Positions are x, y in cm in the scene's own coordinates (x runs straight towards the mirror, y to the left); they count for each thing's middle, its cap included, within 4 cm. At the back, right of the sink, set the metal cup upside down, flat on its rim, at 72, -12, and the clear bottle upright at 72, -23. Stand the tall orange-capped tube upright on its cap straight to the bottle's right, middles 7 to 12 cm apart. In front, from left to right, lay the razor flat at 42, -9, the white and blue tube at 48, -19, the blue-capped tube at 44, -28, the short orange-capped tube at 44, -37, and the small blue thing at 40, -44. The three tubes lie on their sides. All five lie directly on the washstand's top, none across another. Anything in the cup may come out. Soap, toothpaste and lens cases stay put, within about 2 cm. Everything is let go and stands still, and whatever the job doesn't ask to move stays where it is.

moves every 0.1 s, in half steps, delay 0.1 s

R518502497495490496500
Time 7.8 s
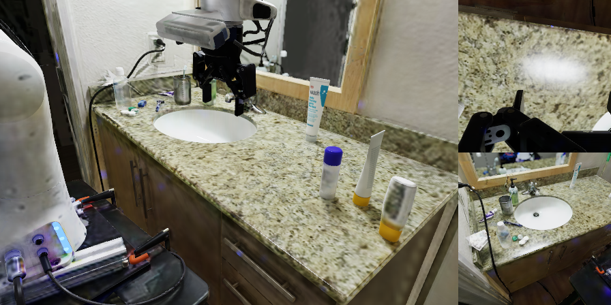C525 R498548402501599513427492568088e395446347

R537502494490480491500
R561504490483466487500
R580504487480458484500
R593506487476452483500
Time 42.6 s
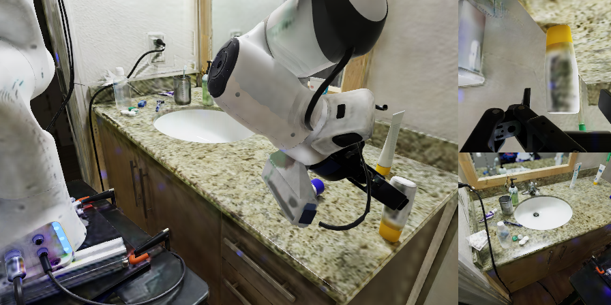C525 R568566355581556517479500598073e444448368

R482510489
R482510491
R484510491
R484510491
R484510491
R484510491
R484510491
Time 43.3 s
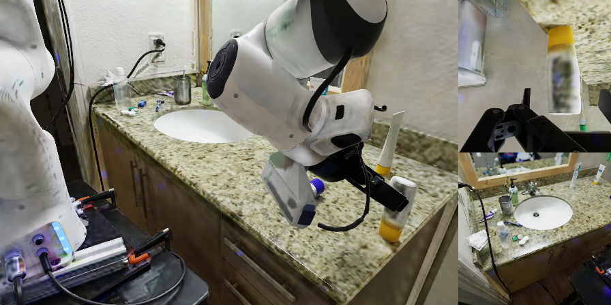C525 R568566355581556517479500598073e444448368

R485508494
R488504497
R492500498
R496496501
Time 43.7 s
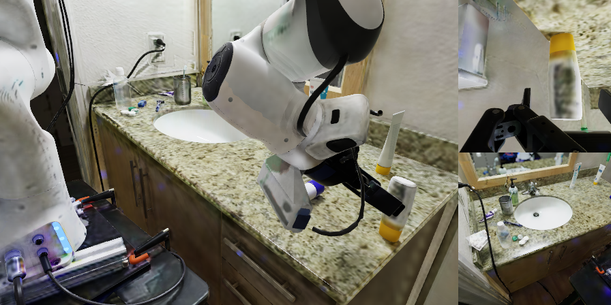C525 R566568354580557516480500598073e444448368

R496496501
R498496501
R498496501
R498496501
R498496501
R498496501
R498496501
R498496501
R506502502499488502500
R513506504499478504500
R525514507501464504500
R535524510503456505500
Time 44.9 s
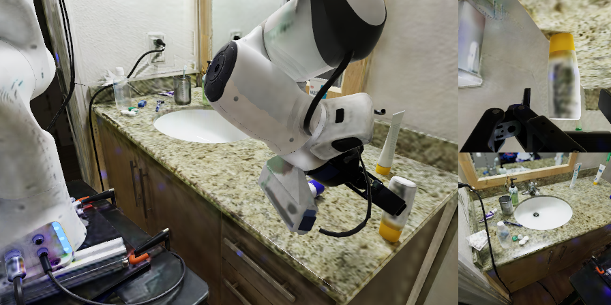C525 R567567354579558520473502596073e444449367

R538534513505454504500
R542538512505456504500
R546544515503470503500
R549546518503482505500
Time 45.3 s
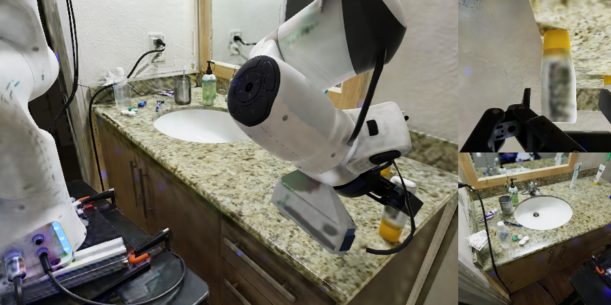C525 R571570356572556540451502587073e449451365

R548544520503492505500
R544540523501494504500
R536532519501496504500
R529524516
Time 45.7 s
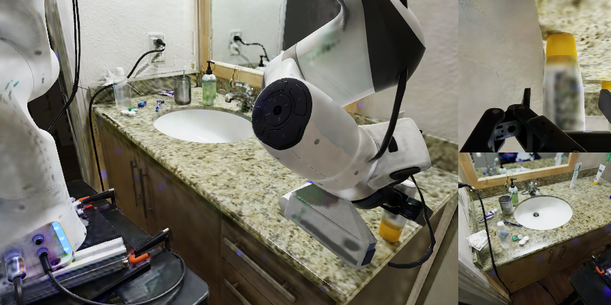C525 R575574358571557542448501585073e455454365

R523516513501498504460
R520514510501500502460
R516512509503500503460
R514512508503500505460
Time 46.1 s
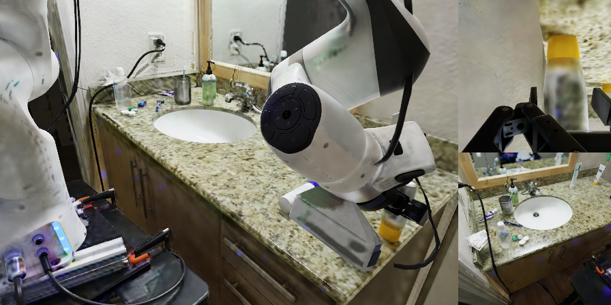C525 R576575359570557542447502585051e456455366

R514512508503500503460
R514512508503500503460
R514484508503500503460
R514456508503500503460
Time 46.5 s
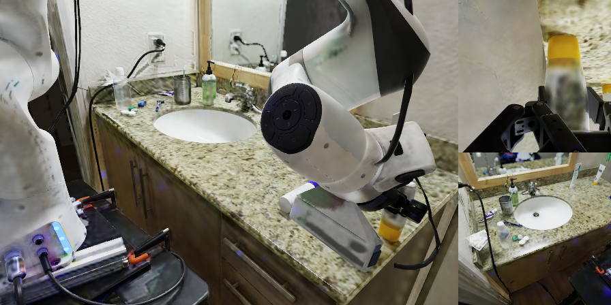C525 R576575359570557542447502585045e456455366

R514436508
R510420509
R504436507
R501462504
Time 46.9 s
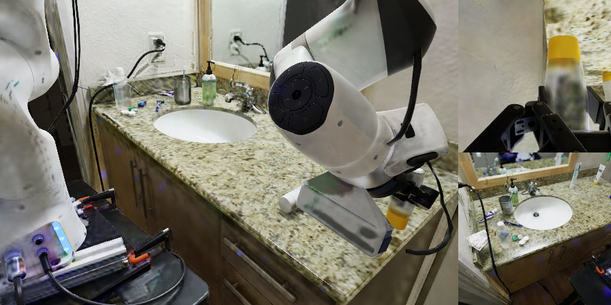C525 R579566359571555544447501585045e453453366

R496486505498502506490
R493504504498502508490
R492508506500502508490
R493506504500502508490
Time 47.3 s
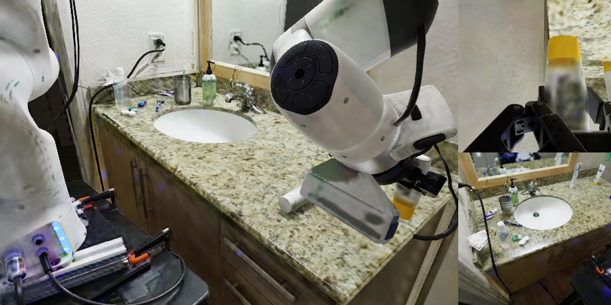C525 R579563359571555544447502585045e451452366

R495504505500502508490
R495504503500500508490
R495504505498500508490
R495504503498500506490
